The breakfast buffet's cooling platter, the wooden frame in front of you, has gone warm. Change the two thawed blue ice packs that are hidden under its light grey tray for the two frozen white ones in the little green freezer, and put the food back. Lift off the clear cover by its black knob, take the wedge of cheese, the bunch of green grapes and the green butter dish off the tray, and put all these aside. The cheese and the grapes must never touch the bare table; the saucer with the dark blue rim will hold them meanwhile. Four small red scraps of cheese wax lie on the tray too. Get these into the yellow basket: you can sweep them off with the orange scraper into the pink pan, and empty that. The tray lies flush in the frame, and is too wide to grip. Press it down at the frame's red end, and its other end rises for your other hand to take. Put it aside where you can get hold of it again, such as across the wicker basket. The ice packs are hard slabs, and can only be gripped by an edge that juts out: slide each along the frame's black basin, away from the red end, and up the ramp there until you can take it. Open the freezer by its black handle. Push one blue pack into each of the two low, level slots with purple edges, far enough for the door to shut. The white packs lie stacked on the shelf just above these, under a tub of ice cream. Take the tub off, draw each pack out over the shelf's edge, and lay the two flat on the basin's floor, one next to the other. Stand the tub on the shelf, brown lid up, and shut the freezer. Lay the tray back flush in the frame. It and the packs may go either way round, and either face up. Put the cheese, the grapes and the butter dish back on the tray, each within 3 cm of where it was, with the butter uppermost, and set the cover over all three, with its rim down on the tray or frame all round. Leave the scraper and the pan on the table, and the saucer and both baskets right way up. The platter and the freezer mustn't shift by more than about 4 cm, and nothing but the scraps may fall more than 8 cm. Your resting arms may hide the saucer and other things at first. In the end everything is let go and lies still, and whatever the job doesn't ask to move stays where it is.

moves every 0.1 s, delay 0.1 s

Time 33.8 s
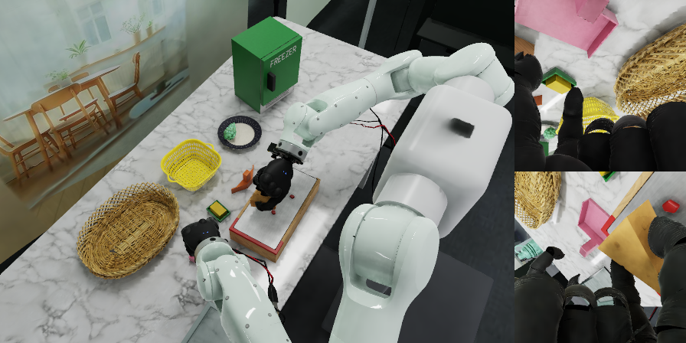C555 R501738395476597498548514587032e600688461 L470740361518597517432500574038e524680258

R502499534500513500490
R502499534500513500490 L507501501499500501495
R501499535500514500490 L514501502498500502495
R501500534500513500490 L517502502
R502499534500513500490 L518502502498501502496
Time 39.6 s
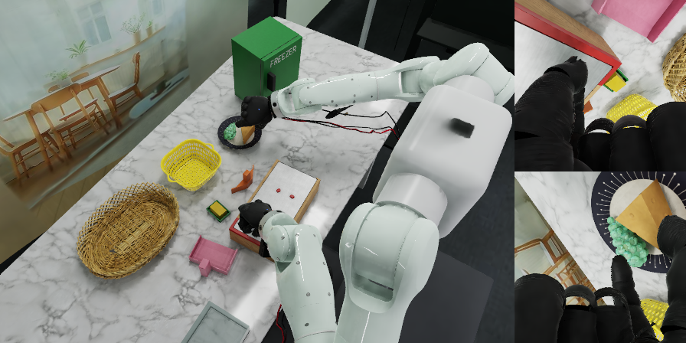C555 R492751473487598513598515486043e610691459 L498746374500600500435500576000e532693265

R507491497483508505500
R508491497484508505500
R509492497484508505500
R509492496483508505500
R510493496483508504500
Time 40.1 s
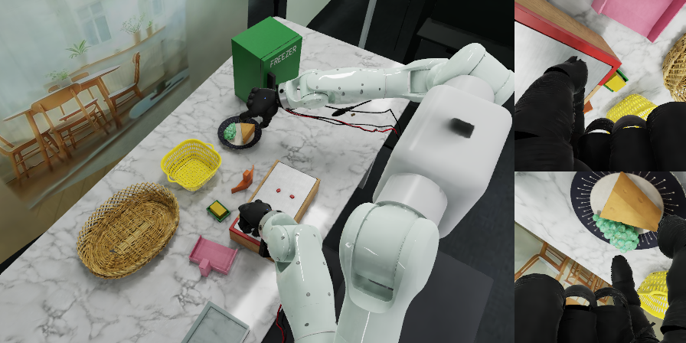C555 R496747470478596484593516468043e616692458 L498746374500600500435500576000e532693265

R510492496483508504500
R509493496484508505500
R510494495484508505496
R511495494483508504500
R511495495483508504500
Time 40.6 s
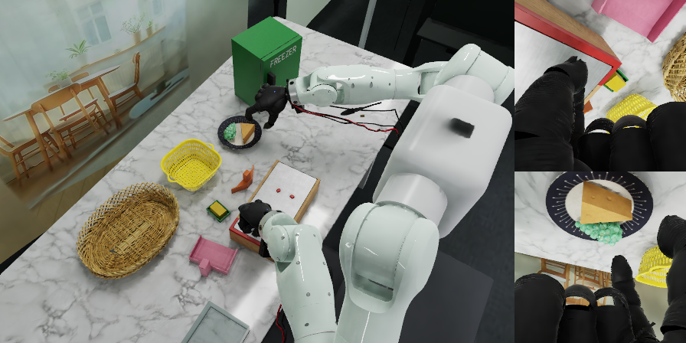C555 R500744466467585458586510450043e623692456 L498746374500600500435500576000e532693265

R510495496484508504500
R511496495484509502500
R512496494484511500500
R512496493485511499500
R512496492485511499500
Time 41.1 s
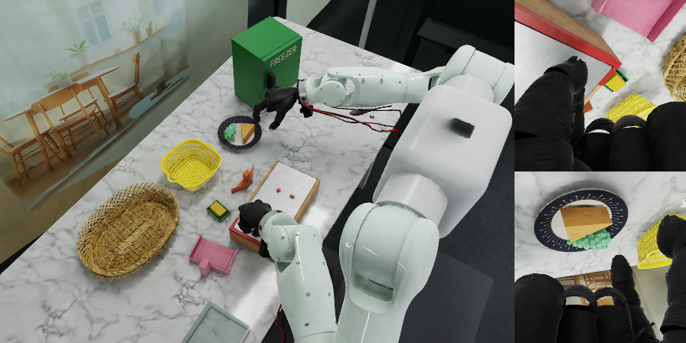C555 R506742463455568442576495435042e630694452 L498746374500600500435500576000e532693265

R512497491485511499500
R512498490484511500500
R512498490484511500500
R512498491484511499500
R512498491484511499495
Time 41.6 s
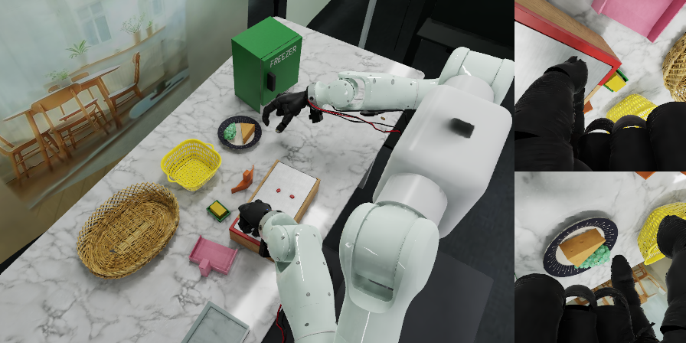C555 R512741459443550435561473425042e637695446 L498746374500600500435500576000e532693265

R512498491485511499495
R512499490485512499500
R512498489484512500500e511508477
R512499489484510498500
R512499490484509496500
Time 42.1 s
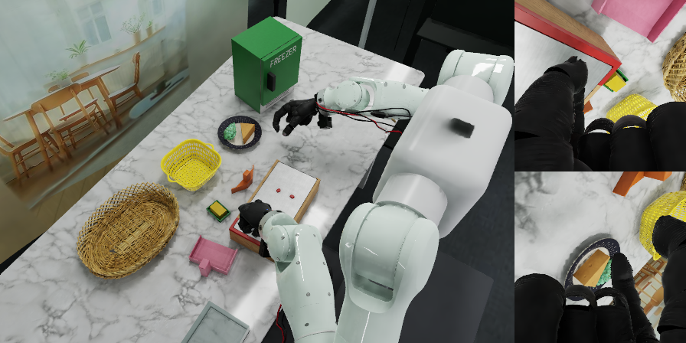C555 R518741453430533436544450426037e642698438 L498746374500600500435500576000e532693265

R511498490484508494500
R510498489484507492500
R509497490485506492500
R509497489485506492500
R510498489484506491500
